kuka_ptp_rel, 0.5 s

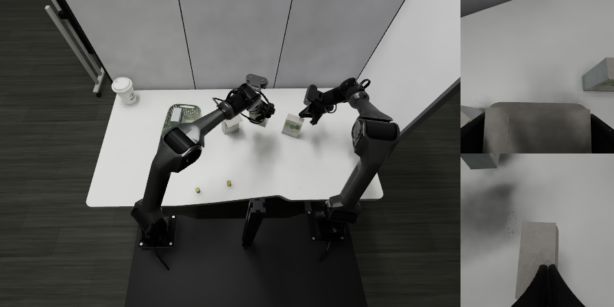R joints -7 112 -83 41 60 -98, 415 -265 136, 24 54 -80, 93 -37 2, 0. L joints -45 123 -112 12 51 -26, 405 -78 194, 47 -29 -83, -45 -89 5, 74. Camera -197 49 934, 48 -1 -88, -3 -100 -1

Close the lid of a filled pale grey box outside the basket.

R: PTP_REL {A1 7.14, A2 -5.02, A3 4.65, A4 -1.10, A5 -7.16, A6 12.41}
L: PTP_REL {A1 3.62, A2 -8.42, A3 7.38, A4 -2.03, A5 -0.78, A6 4.20}
L: GRIP(71.2)
